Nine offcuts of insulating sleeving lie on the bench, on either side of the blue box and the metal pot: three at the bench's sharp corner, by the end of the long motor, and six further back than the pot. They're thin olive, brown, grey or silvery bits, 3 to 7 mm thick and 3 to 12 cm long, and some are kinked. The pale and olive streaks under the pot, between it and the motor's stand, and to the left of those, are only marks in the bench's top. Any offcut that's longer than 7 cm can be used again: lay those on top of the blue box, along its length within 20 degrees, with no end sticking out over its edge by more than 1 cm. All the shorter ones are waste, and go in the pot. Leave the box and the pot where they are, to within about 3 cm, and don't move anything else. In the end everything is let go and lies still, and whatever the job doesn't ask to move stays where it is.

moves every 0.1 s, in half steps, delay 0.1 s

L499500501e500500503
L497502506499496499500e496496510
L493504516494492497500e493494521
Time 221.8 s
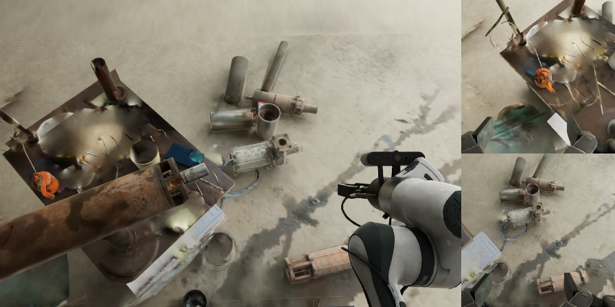C563 R585692324497588547600502502089e578642173 L328690312497588547600501505089e421618205

L491508527491486497500e489490537
L485510541487480496500e482486555
L481512557484474496500e477482572
L476518568480470495500e472482590
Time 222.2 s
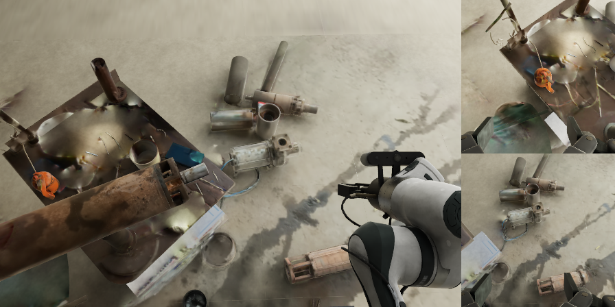C563 R585692324497588547600502502089e578642173 L328692317496590543599498514089e420616211

L473526580479466496500e466484604
L473534591477462495500e461486615
L478544601477460495500e458492624
L482554611477458495500e455498632
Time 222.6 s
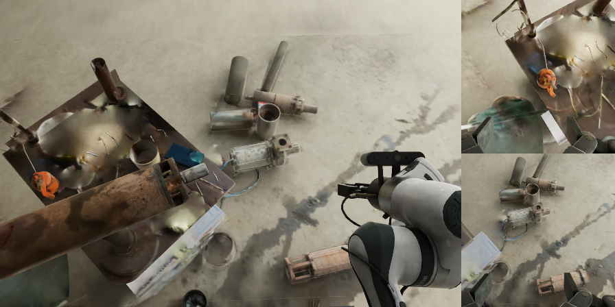C563 R585692324497588547600502502089e578642173 L327697327493594534596496529089e416615222

L486564620479456496500e453506638
L494574627479454496500e451516642
L501586632480452495500e451526645
L508596633483452495500e450536644
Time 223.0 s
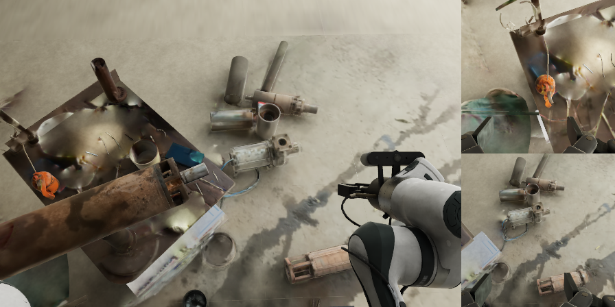C563 R585692324497588547600502502089e578642173 L330709346491597521586497552089e410616242

L515606634484452496500e448544642
L525616633486452495500e451554639
L536622632489452495500e455562635
L544626629489454495500e458570629
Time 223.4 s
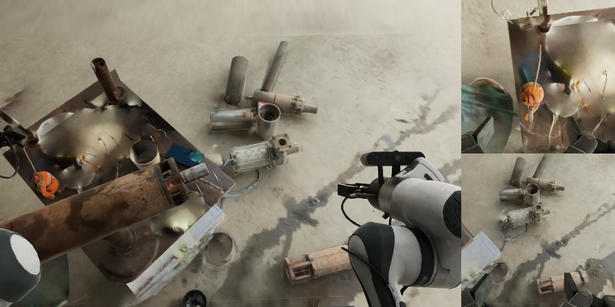C563 R585692324497588547600502502089e578642173 L337727363491599511571498570089e404623260

L551628622491454494500e459576622
L556628615493456493500e462580614
L560626605493456493500e466582604
L561620595493458493500e469582592
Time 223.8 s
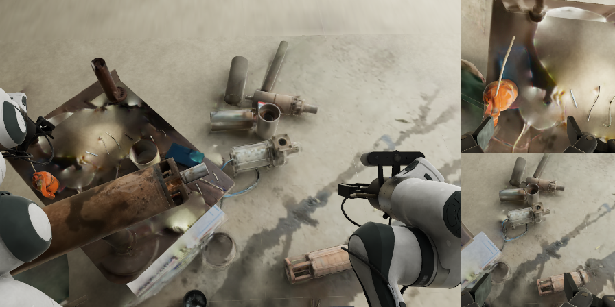C563 R585692324497588547600502502089e578642173 L348747377494600504554499584089e400632275

L559614585496460493500e472582584
L556604577496464493500e476578574
L552592567497466494500e478572563
L543578559499470496500e481564551
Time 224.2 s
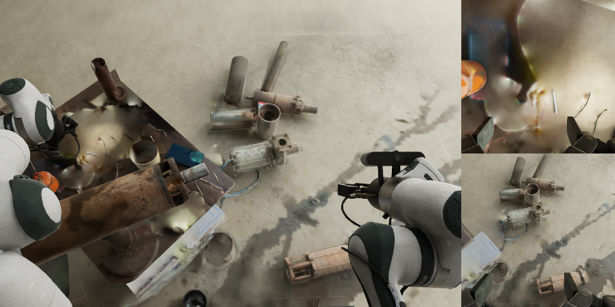C563 R585692324497588547600502502089e578642173 L357762385498600501540500592089e397641284

L538564550499476496500e485556541
L528548541500480497500e486544531
L513530532501486499500e490532521
L502514524503490500500e493520513
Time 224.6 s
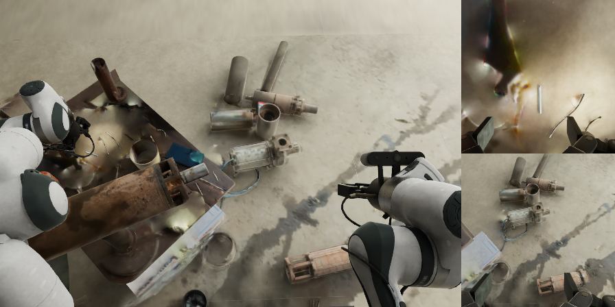C563 R585692324497588547600502502089e578642173 L364771389500600499531501595089e396647290

L496502518
L496496516
L496494513
L496496513
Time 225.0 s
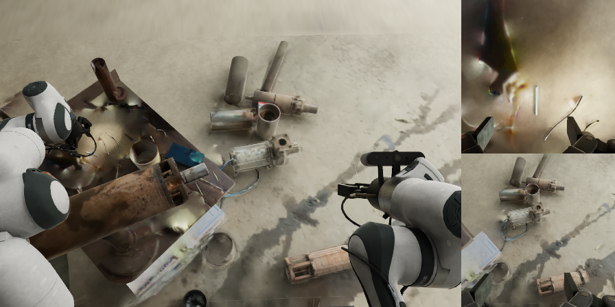C563 R585692324497588547600502502089e578642173 L364772390500600499529501596089e395648290

L497496511
L497498511
L499500507
L499502504
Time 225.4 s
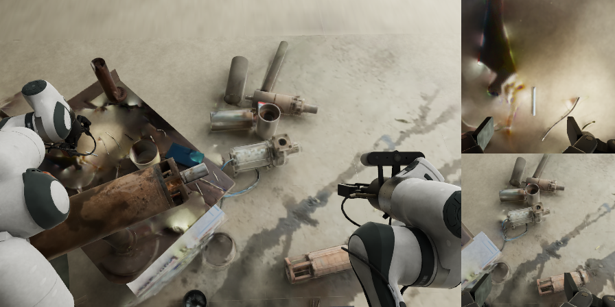C563 R585692324497588547600502502089e578642173 L363771392500600500528500596089e395649291

L499504501
hold
hold
hold
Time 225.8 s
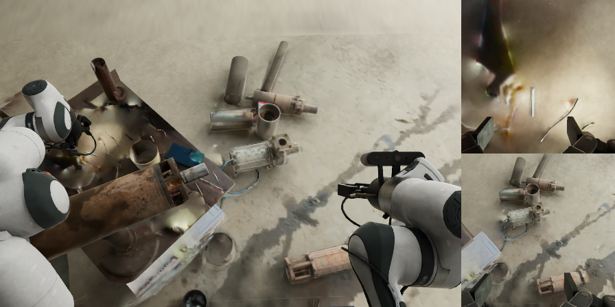C563 R585692324497588547600502502089e578642173 L363772392500600500528500596089e395649291

hold
hold
L501520499500498500460
L500542497499496501460
L499558496497492500460
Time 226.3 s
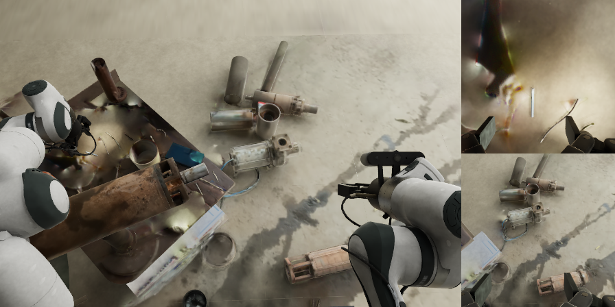C563 R585692324497588547600502502089e578642173 L363774392500600500527500596071e395651292

L499564496497492500460
L499550499500494500460
L496538501501496501471
L494528500501498501480
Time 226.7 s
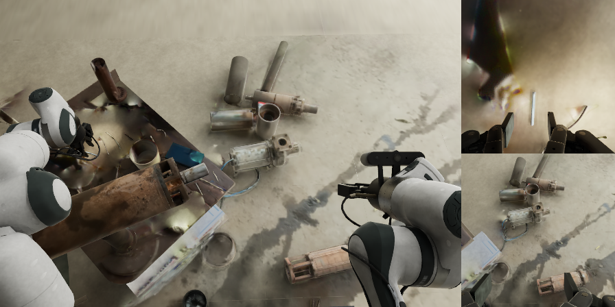C563 R585692324497588547600502502089e578642173 L364783391501600500524500597031e394654294

L494520500499498501490
L493518499
L492516500
L493516499
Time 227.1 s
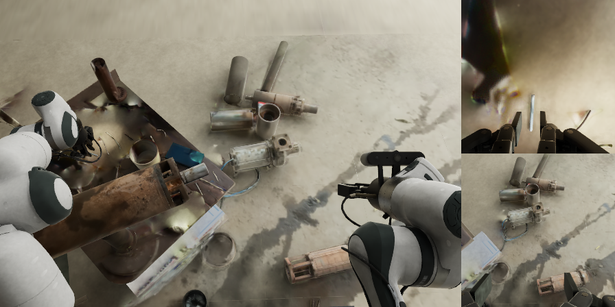C563 R585692324497588547600502502089e578642173 L364785391501600500524500597026e393656294

L493514499
L493512499
L493510499
L493510499
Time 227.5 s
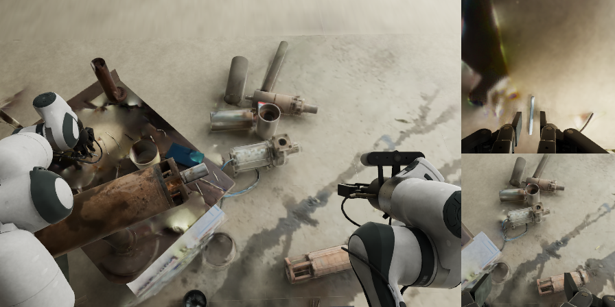C563 R585692324497588547600502502089e578642173 L364787391501600500523500597026e393657295

L493508499
L493508499
L493506499
L493504499
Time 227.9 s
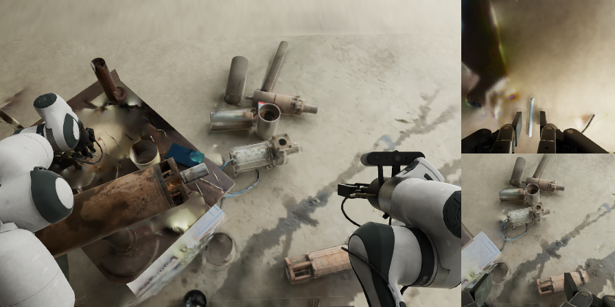C563 R585692324497588547600502502089e578642173 L364787392501600500523500597026e393657295

L493504499
L493504499
L493504499
L496504499
L499504499
L501504499
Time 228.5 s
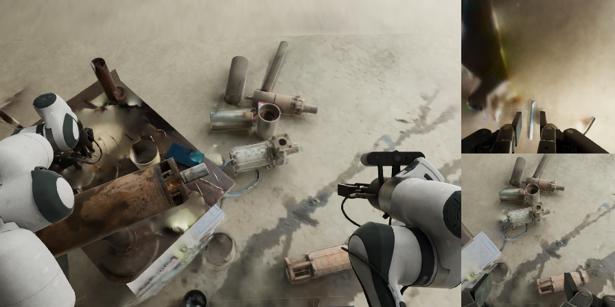C563 R585692324497588547600502502089e578642173 L363787392500600500523500597026e393657295

L501504499
L501504499
L501504499
L501508499
L501510499
L501510499500500500474
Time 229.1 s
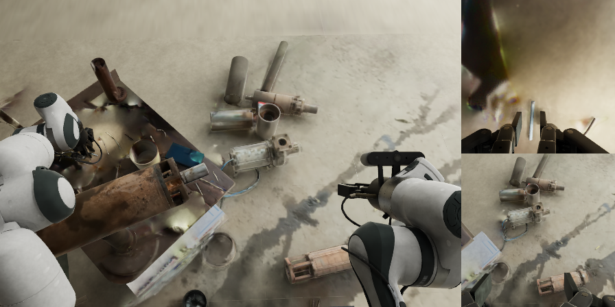C563 R585692324497588547600502502089e578642173 L363787392500600499523501597026e394657296

L501510499500500500474
L503510497500500500478
L501510493499500499488
L500510492
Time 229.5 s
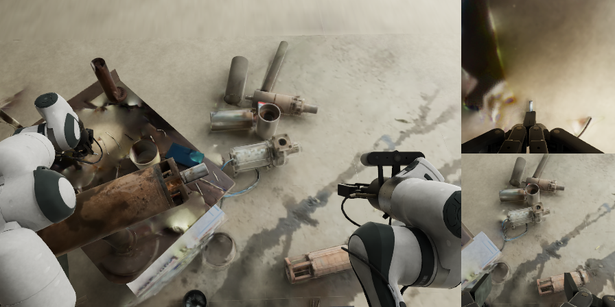C563 R585692324497588547600502502089e578642173 L363787393500600501523500597002e394657296

L500510492
L500510492
L500510492
L500510492
L500510492
L500510492
L504480490
L510448490
L538416487499504499498
L568384482499506499498
L599362473496508499498
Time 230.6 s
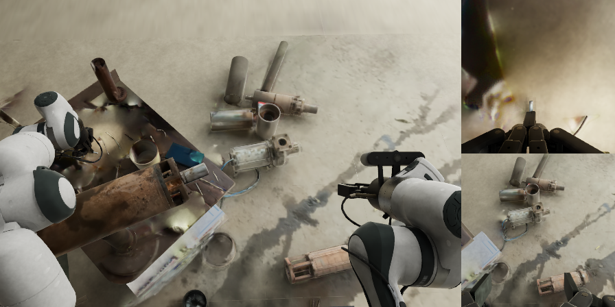C563 R585692324497588547600502502089e578642173 L365783394499600502524498597002e396655295

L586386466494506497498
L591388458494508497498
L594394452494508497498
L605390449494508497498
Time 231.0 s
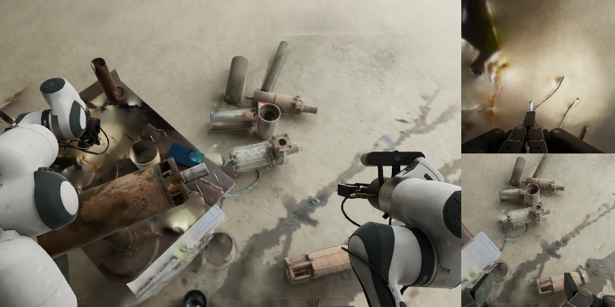C563 R585692324497588547600502502089e578642173 L379767394499600502529499596001e402645290

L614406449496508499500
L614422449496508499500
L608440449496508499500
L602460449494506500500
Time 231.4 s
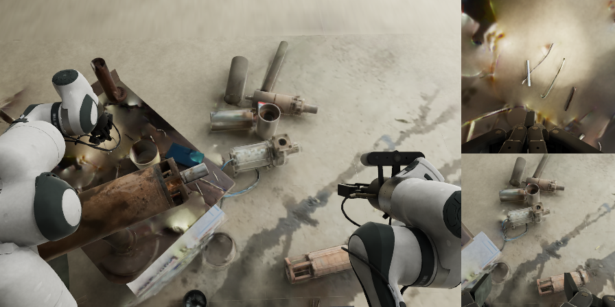C563 R585692324497588547600502502089e578642173 L394759393500600502532498595001e407639286

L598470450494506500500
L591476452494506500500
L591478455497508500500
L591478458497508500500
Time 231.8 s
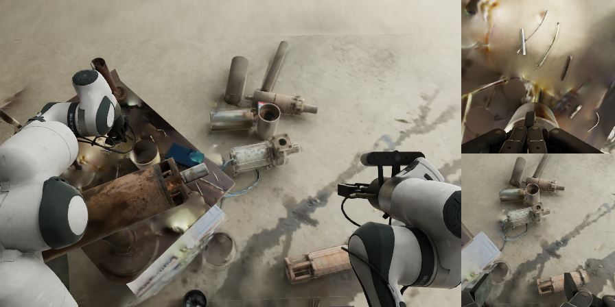C563 R585692324497588547600502502089e578642173 L408758390501600500534500594001e412636284

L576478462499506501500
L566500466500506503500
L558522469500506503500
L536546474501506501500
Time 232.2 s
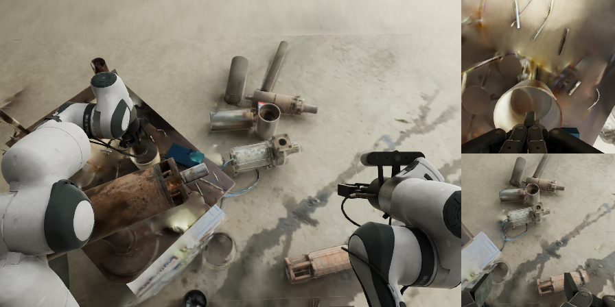C563 R585692324497588547600502502089e578642173 L420761387500600499537501593001e415636284

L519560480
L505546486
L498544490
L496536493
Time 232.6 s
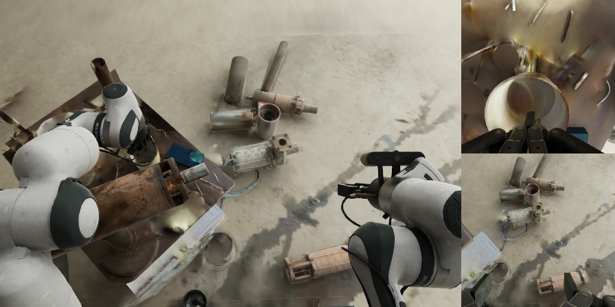C563 R585692324497588547600502502089e578642173 L422769386500600499538501592001e415638286

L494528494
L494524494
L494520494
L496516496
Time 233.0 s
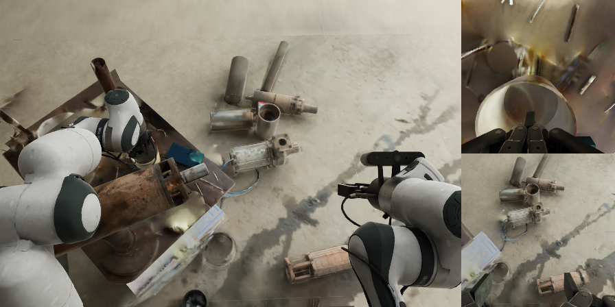C563 R585692324497588547600502502089e578642173 L422775386500600499538500592001e415640289

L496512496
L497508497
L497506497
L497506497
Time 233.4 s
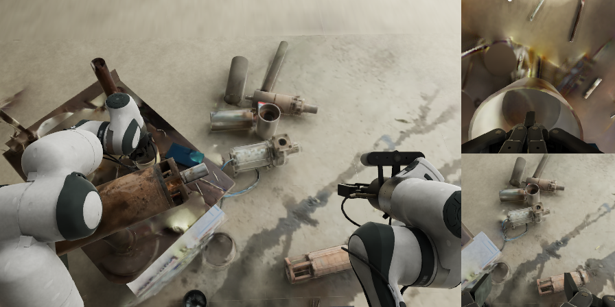C563 R585692324497588547600502502089e578642173 L421779385500600499538500592001e414642290

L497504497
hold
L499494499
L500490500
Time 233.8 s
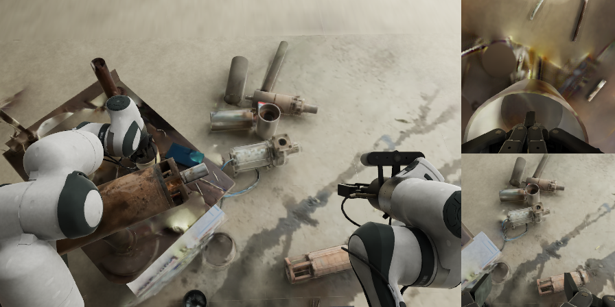C563 R585692324497588547600502502089e578642173 L421781385500600499538500592001e414643291

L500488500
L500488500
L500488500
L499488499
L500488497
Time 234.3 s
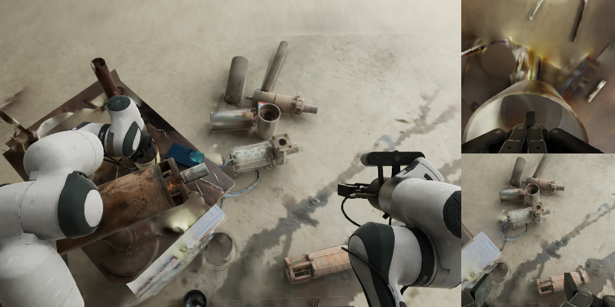C563 R585692324497588547600502502089e578642173 L421781385500600500539500592001e414643291

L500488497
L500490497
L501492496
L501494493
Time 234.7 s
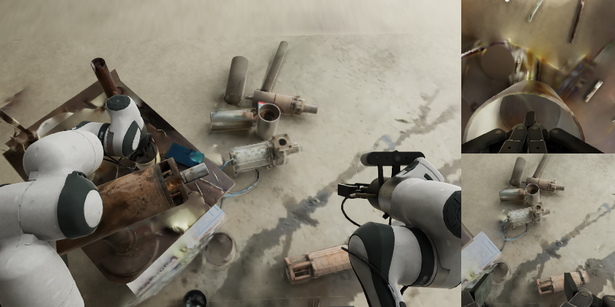C563 R585692324497588547600502502089e578642173 L421780386500600501539500592001e414643291

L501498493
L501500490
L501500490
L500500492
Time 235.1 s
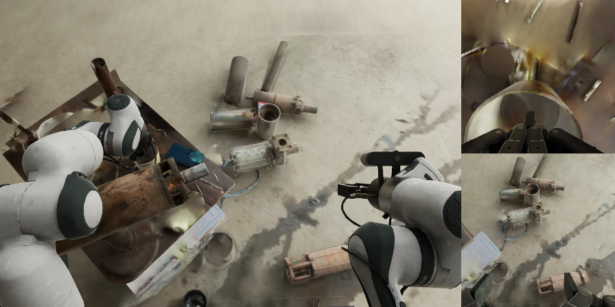C563 R585692324497588547600502502089e578642173 L421780386500600500539500592001e414642290

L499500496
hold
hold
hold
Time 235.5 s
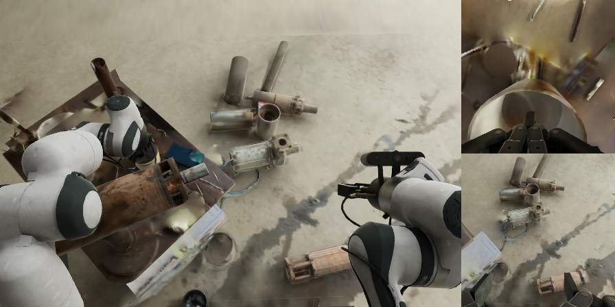C563 R585692324497588547600502502089e578642173 L421780385500600500539500592001e414642290

hold
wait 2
L497476500500502500514
L493454502500502500514
L486412503500502500510
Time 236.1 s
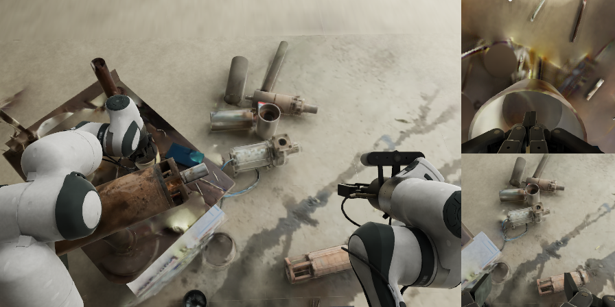C563 R585692324497588547600502502089e578642173 L420777385500600500539500592014e414640288

L479378505
L452378512
L427390518500504497500
L413440524499506496512
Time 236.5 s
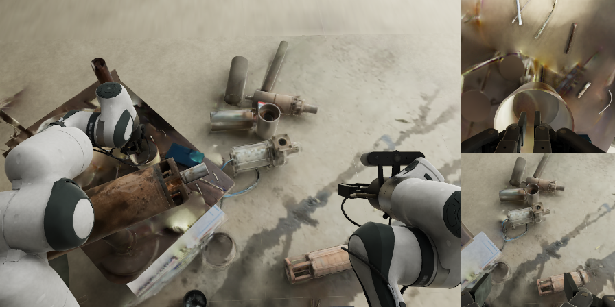C563 R585692324497588547600502502089e578642173 L414761386498600500539501592014e413635283

L409484528500506494512
L427514529500504494509
L434538534500504494500
L436552538498504493500
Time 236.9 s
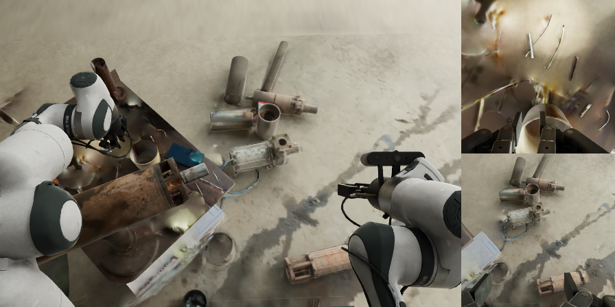C563 R585692324497588547600502502089e578642173 L400757387497600500540501592026e409634282

L454548539500506494500
L450552540500506494500
L447552543501504496500
L458542540501504496500
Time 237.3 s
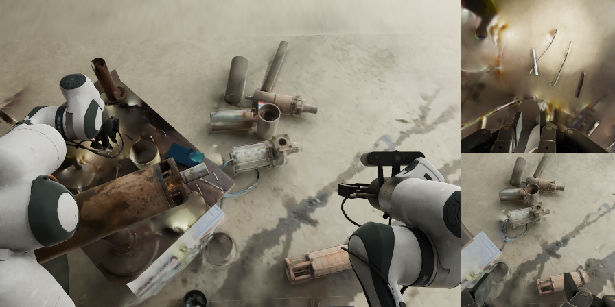C563 R585692324497588547600502502089e578642173 L392762388498600499541502591026e405638285

L457542539501504496500
L460540539501504496500
L465536536503504497500
L467536534503504497500
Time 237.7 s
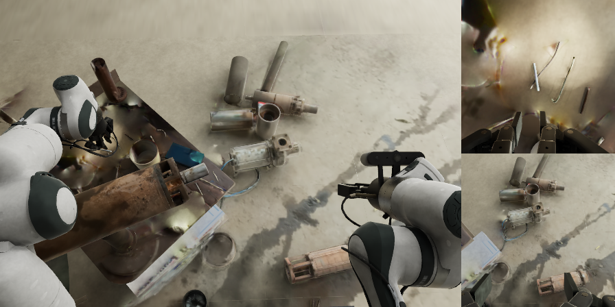C563 R585692324497588547600502502089e578642173 L385766390499600499541502591026e403642287

L471534533503504497500
L474532533503504497500
L476530530
L478528529
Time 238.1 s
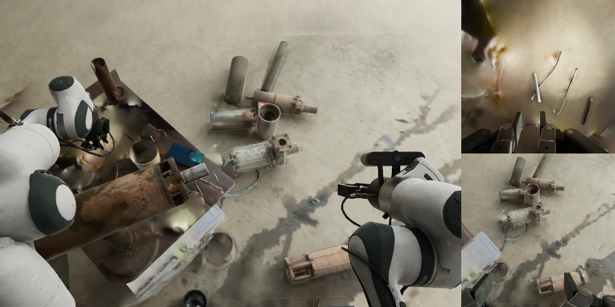C563 R585692324497588547600502502089e578642173 L382768392499600499541502591026e401644289

L479528527
L481526529
L481526529
L486524526
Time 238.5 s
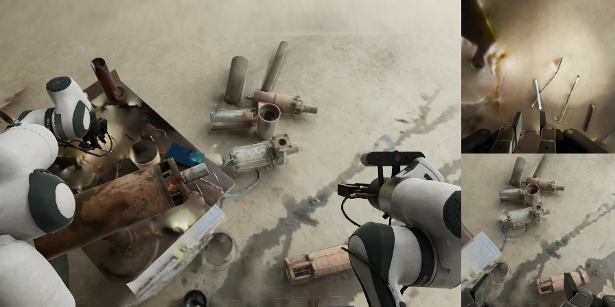C563 R585692324497588547600502502089e578642173 L379770392499600499541502591026e400646290

L490522524
L495520523
L496518521
L496516521
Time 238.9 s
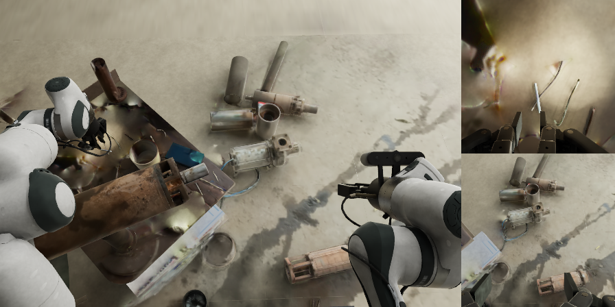C563 R585692324497588547600502502089e578642173 L379770393499600499541501591026e399647291

L496516521
L497516520
L499514516
L502508510
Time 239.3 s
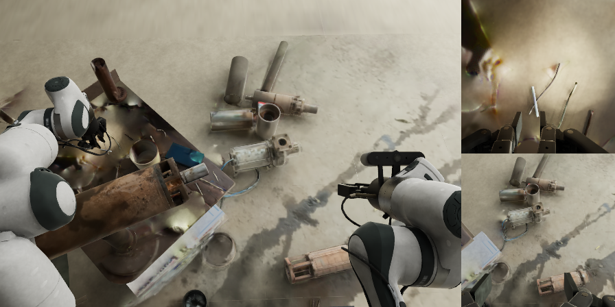C563 R585692324497588547600502502089e578642173 L378772395500600499542501591026e399648292

L503502506
L503496503
L501494501
L500496497
